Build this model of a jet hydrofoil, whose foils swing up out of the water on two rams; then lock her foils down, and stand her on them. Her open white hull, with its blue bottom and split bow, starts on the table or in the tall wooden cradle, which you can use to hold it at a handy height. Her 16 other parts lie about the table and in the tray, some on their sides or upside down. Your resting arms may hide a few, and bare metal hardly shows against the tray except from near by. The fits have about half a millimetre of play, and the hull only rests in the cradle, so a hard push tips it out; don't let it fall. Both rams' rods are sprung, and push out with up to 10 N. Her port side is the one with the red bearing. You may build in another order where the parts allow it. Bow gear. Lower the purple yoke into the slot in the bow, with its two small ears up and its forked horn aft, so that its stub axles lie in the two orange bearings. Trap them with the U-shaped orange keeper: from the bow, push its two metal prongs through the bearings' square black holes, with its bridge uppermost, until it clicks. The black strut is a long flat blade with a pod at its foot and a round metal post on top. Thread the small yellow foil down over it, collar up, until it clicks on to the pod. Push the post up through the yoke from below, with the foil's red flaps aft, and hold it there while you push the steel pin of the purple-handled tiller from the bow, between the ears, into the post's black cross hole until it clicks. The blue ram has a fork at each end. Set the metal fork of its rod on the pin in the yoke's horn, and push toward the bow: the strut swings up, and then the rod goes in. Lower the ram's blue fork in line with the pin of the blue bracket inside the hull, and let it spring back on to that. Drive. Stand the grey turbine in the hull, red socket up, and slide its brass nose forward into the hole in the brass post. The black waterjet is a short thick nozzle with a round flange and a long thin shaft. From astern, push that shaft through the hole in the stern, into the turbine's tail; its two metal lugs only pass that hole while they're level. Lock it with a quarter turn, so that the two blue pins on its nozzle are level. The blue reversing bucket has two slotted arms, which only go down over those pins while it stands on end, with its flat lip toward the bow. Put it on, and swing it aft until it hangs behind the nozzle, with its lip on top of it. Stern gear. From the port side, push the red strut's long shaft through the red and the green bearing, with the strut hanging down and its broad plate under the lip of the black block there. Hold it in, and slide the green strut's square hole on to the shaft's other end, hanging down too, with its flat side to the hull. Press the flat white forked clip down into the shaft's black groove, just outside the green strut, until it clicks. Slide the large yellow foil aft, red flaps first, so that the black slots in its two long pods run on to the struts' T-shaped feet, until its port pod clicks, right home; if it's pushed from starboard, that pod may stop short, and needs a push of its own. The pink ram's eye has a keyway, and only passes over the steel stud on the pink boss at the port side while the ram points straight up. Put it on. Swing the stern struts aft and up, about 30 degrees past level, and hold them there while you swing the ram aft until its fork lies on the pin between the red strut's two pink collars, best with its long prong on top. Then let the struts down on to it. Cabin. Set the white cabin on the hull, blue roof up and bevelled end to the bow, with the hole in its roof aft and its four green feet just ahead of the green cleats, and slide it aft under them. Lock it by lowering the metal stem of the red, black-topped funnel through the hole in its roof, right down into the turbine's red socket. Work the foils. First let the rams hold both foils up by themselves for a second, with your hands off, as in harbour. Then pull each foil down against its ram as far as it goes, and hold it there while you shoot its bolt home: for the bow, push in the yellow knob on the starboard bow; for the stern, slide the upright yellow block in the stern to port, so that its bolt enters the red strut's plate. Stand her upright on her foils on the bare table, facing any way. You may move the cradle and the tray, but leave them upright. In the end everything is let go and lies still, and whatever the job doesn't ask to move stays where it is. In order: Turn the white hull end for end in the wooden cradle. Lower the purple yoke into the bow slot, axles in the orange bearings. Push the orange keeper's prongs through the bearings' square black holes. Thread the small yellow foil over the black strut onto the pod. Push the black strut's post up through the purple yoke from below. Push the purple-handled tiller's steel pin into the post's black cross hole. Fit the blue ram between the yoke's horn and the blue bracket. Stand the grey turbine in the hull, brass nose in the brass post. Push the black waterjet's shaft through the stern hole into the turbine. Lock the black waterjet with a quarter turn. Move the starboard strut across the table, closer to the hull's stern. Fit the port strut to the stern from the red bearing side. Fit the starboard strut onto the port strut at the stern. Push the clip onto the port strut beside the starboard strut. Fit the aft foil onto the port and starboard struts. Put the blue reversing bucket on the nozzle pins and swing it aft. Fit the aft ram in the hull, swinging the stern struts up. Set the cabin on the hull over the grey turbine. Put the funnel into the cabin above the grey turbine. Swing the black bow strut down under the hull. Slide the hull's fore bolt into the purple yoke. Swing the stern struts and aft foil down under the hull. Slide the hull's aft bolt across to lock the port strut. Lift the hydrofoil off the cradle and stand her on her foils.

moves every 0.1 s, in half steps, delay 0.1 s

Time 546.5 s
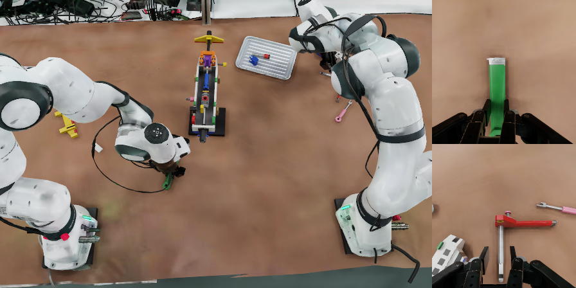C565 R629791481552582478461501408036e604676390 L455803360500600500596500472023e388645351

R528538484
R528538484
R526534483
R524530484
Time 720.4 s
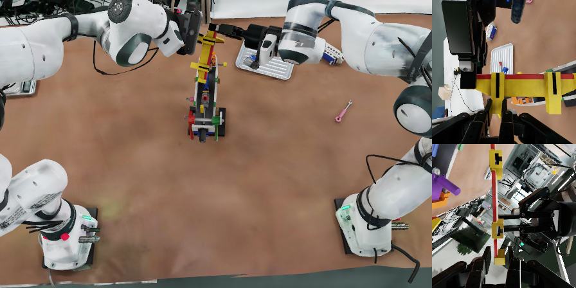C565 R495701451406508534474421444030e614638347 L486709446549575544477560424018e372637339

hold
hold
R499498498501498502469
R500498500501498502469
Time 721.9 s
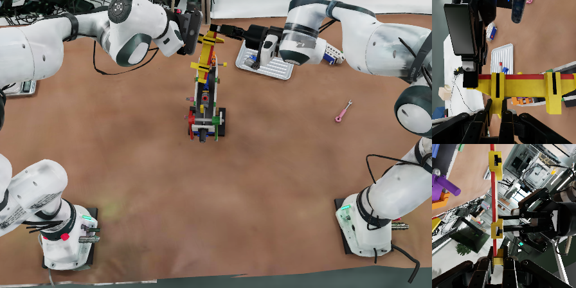C565 R495701451406507533475421444016e615638347 L486709446549575544477560424018e372637339

hold
L498500501500500500514
L498500501500500500512
L498500501500500500512
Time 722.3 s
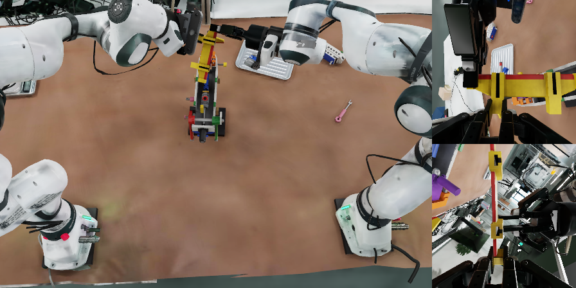C565 R495701451406507533475421444016e615638347 L486709446549575544477560424021e372637339

L500500500500500500505
hold
hold
hold
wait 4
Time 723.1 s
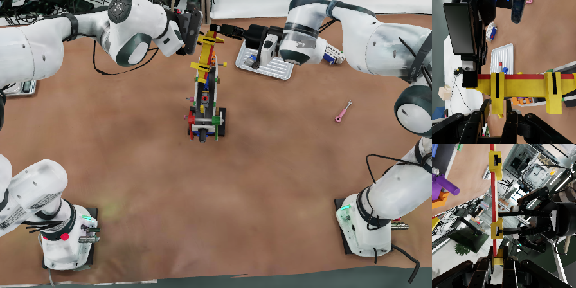C565 R495701451406506533475421444016e615638347 L486709447549575544477560424030e372637339

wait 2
L487484490
L483480485
L467462472
L455458464
L449484443488500496500
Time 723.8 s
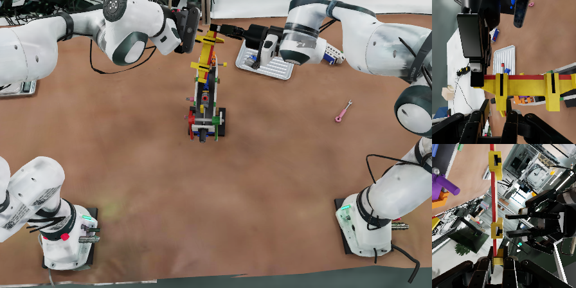C565 R495701451406506533475421444016e615638347 L485704445550574545477561424030e369636337

L447510429478498489500
L453530422474500485500
L459554415471502482500
L466566412471502482500
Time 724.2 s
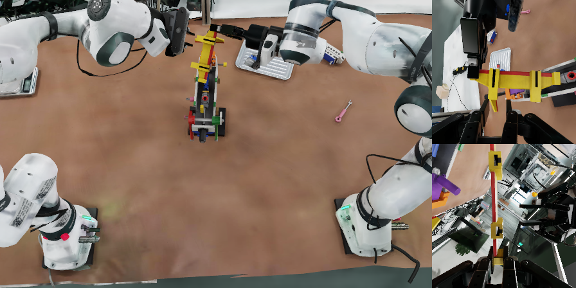C565 R495701451406507533475421444016e615638347 L479703438553575540481556419030e358637336

L473572414473502481500
L478574414472500479500
L479576416471500477500
L478574420471500477500
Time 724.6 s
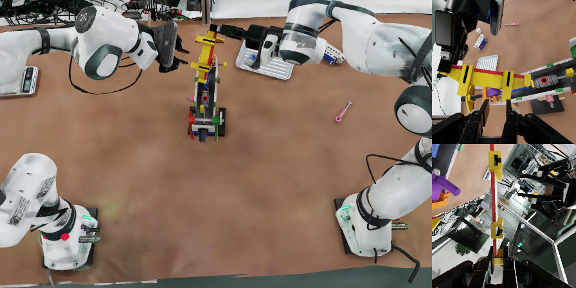C565 R495701451406507533475421444016e615638347 L475713427560574529485546413030e346641339

R507510486503490497490 L478572418469500476500
R514520471508482493490 L481572417469500476500
R518526460510474492490 L485568415469500476500
R523530450511470491490 L487566415469500476500
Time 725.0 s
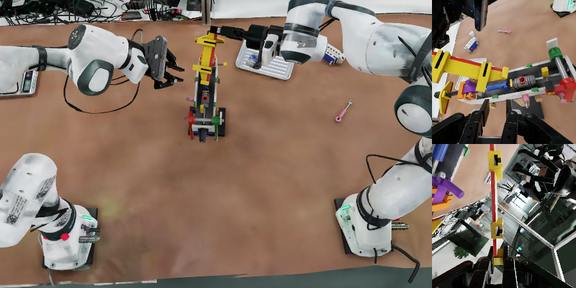C565 R496703450405510528475424441016e615638347 L471724418567571520490535407030e336646342

R528532441512468493490 L489566414468502474500
R530530440512468493490 L488564417470502475500
R533528439512468493490 L487564415470504473500
R535524438512466493490 L487562415472504473500
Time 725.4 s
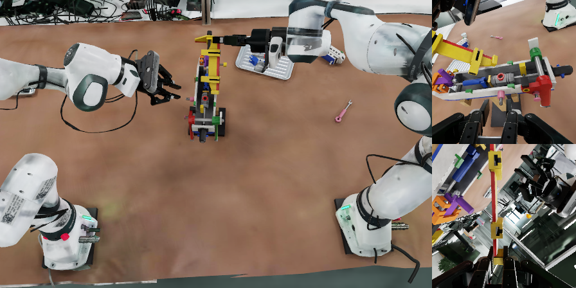C565 R498708443402515514479430432016e616638348 L468734408574566510495521402030e328653347

R535522438512468493490 L488558417472504473500
R536524436512466493490 L491558415473502472500
R535524432512466493490 L495558413473502472500
R534520434511468495490 L497554419475502476500
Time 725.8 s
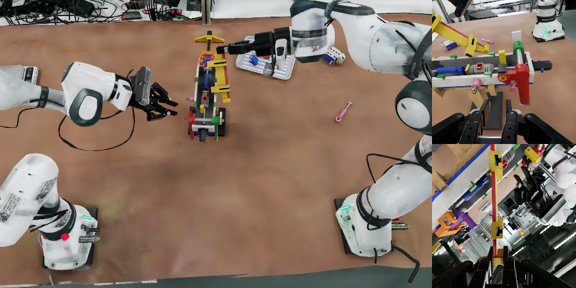C565 R501713437402522499486436425016e617638348 L465745398581559501496507400030e319664353

R538526428514462492490 L524546436482502482500
R542540418517456489490 L548540454490502485500
R545552408520452485490 L547524472496502491500
R544556406520450485490 L536512483
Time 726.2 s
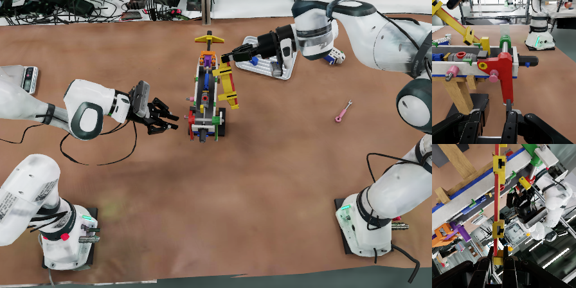C565 R505716429406529483497441419016e618638349 L467754389586551496496497400030e315675359

R544550411521450489490 L519502494
R545546415521450489490 L503496503
R549544419520448492490 L495498504
R553544422519448492490 L496498502
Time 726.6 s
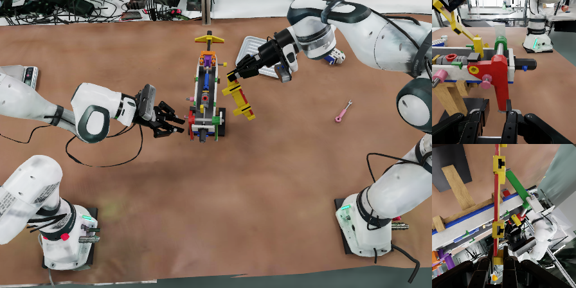C565 R511725417416542465510450414016e618638349 L471755388587549494495497400030e319677364

R556542425517446493490 L496498500
R557544429517446493490 L496498500
R562544434515446494490 L495498498
R564546435512446493490 L495498498
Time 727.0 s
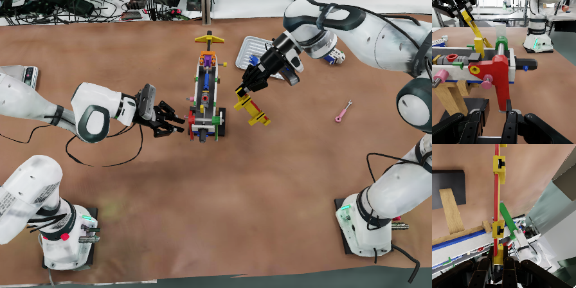C565 R519733406432554451527456414016e618638349 L471755388587549494495497400030e319677364

R547534451506460498490 L495498498
R547534451506460498490 L495498498
R554538448506456498490 L495498498
R545530451504460498490 L495498498
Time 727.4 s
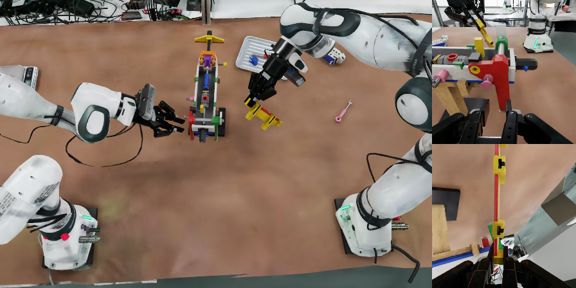C565 R528739400446561442541459418016e617638349 L471755388587549494495497400030e319677364

R548532448503458497490 L497498497
R552538442505454496490 L496498495
R542530448501460497490 L496500495
R546534444503458497490 L496500495
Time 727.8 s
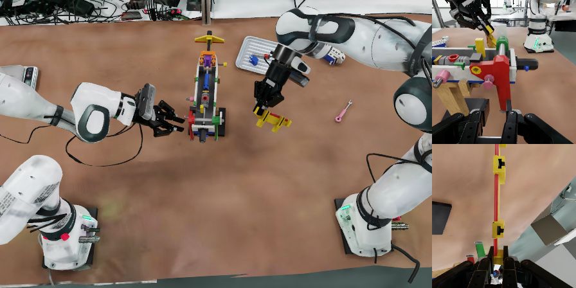C565 R536745395461567437552460425016e617639350 L471754389587549495495497400030e319677364

R555538439502454495490 L496500495
R548532444501462497490 L498500494
R549532441499462498490 L497500493
R553534439499462498490 L497500493
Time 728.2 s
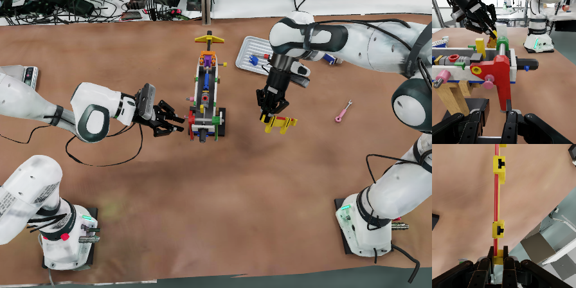C565 R542750391476572435562460433016e616639350 L471754389587549495495497400030e319677364

R555534439500462496490 L497500493
R541524447497470499490 L498502494
R535518449497474499490 L496502495
R533516454496476502490 L496502495
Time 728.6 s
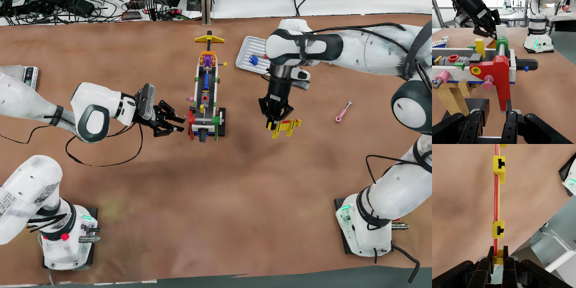C565 R548755386489575435569459441016e615639349 L471754389587549495495497400030e319677364

R534516456496476502490 L496502495
R532514457496478502490 L496502495
R531512459496480502490 L497502497
R527510461496482502490 L497502497
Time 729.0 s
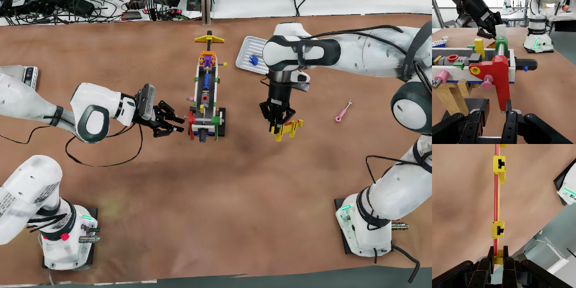C565 R551757384496576435573458446016e614639349 L471754388587549495495497400030e319677364

R527510461497484503490
R527510461497484503490
R524508464497484503490
R521506466497488503490
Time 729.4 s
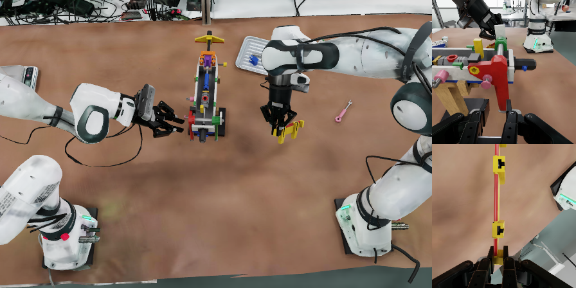C565 R553759383500577436574457449016e614639349 L471754388587549495495497400030e318677364

R518502469496490506490
R514500471496492506490
R515498472496492506490
R515498472496492506490
R515498472496492506490
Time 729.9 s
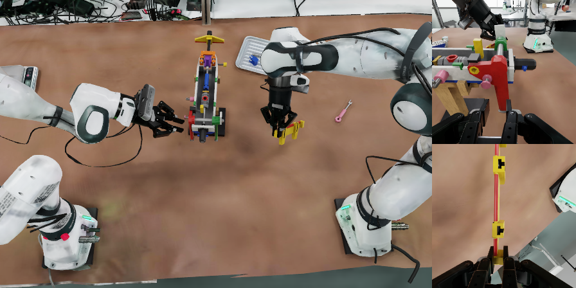C565 R554759382502577436575457450016e614639349 L471754388587549495495498400030e318676364

R515498472496492506490
R515498472496492506490
R515498472496492506490
R514496475495494504490
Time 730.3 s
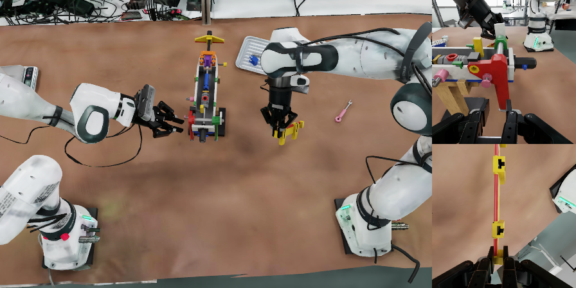C565 R554760381502576436576457451016e614639348 L470755388586550495495498400030e319676364

R511494480
R506492489
R505492496
R503492497
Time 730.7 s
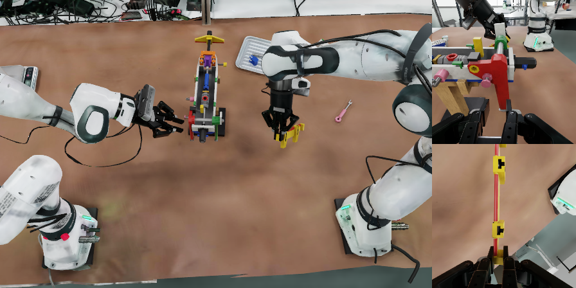C565 R555760379503576435578457454016e614638348 L470755388586550495495498400030e319676364

R503494497
R503494497
R503494497
R504494498
R502494499
R502494499
R501494497
R501494497
R501496497
R501496497
R501496497
R522512485503486497490
R544526471507470491490
R557538466512458487490
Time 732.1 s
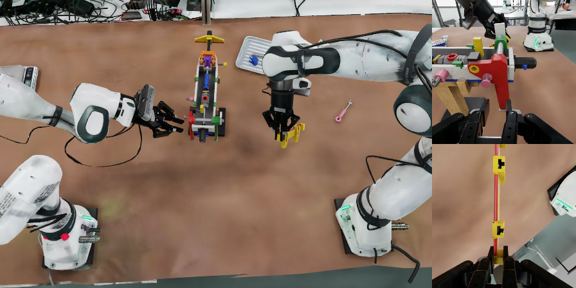C565 R557760378505576435579457456016e615638347 L470755388586550495495498400030e319676364

R558542468515454483490
R551540477517452484490
R546536486517450484490
R540532497517450484490
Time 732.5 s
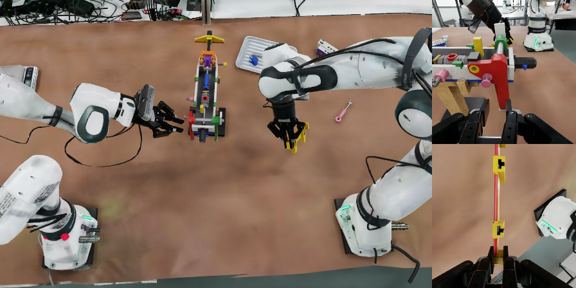C565 R566766374527578444583452472016e614638345 L470755388586550495495498400030e319676364

R535528505517450484490
R531526513517450484490
R527524519517450484490
R524524522517452484490
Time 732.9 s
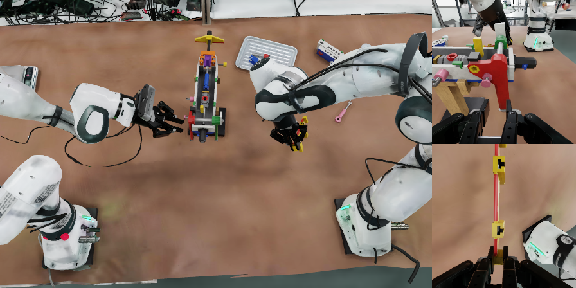C565 R573770375546579461584446490016e612638343 L470755388586550495495498400030e319676364

R521526526517452482490
R521528526517452482490
R519530525517452482490
R519532525516452481490
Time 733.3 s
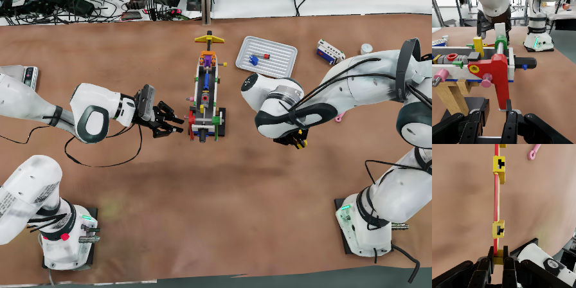C565 R578771378561577481579439506016e610638342 L470755388586550495496498400030e319676364

R516534524516452481490
R514536524516452481490
R514536523518454482490
R508534520518454482490
